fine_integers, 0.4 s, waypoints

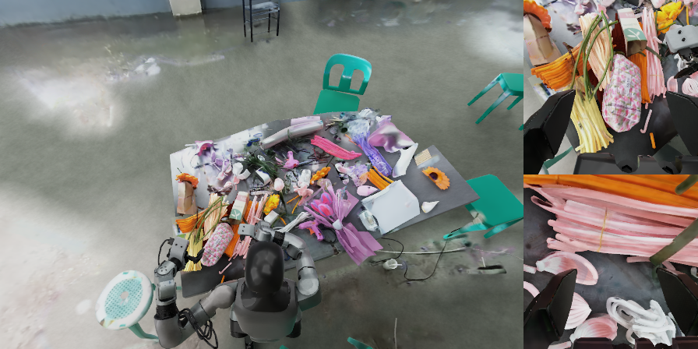R 257 70 56, 2 28 -96, 99 -15 -3, 71. L 152 288 256, 75 -27 -60, -32 -95 3, 82. Camera -109 14 1199, 54 3 -84, 6 -100 0
25731,6993,5605,-22251,-18974,-2895,7136,15200,28818,25558,26418,-4158,13036,8174

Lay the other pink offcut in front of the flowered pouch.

29850,4796,5827,-23788,-16362,-4441,7202,15201,28812,25554,26421,-4169,13031,8180
